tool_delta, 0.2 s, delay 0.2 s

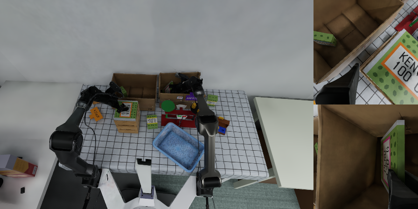R 124 918 698, -49 81 32, 86 50 6, 10. L -190 829 538, 49 82 29, 65 -12 -75, 100. Camera 1026, 1 84 54, 100 -2 0

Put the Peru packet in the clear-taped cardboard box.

R502499498501501500490 L500500500500500500499
